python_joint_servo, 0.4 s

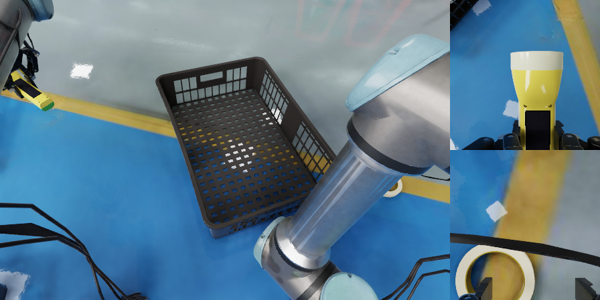R joints 36 -75 115 -129 -90 41, 408 -580 51, 0 2 -100, 100 -8 0, 88. L joints 98 -77 81 -94 -90 -222, 561 462 283, 0 1 -100, 76 -65 -1, 35. Camera -45 9 794, 59 -8 -81, -9 -100 3
right.servo_j([0.632, -1.310, 2.004, -2.251, -1.563, 0.709])
right.gripper.move(0.088)
left.servo_j([1.705, -1.344, 1.415, -1.637, -1.565, -3.873])
left.gripper.move(0.035)

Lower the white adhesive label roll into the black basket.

right.servo_j([0.619, -1.320, 2.028, -2.274, -1.570, 0.712])
right.gripper.move(0.087)
left.gripper.move(0.000)
